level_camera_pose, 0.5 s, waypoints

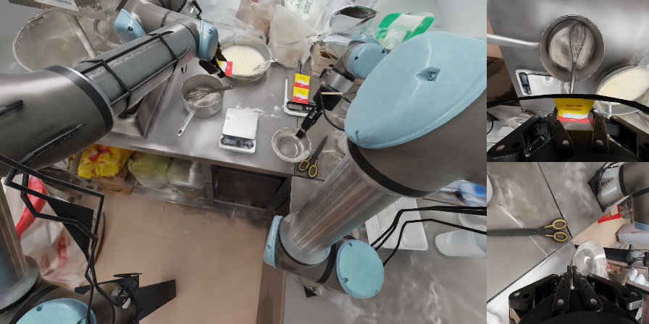R 257 637 413, -37 81 -45, -51 -58 -63, 4. L -15 551 599, 58 82 -2, 4 0 100, 58. Camera 740, 9 90 42, 100 -10 0
R564659353463581455449442437004 L496638400558582498504500600058

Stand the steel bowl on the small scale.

R528656380463581455449441437000 L496638400558582497504500600019
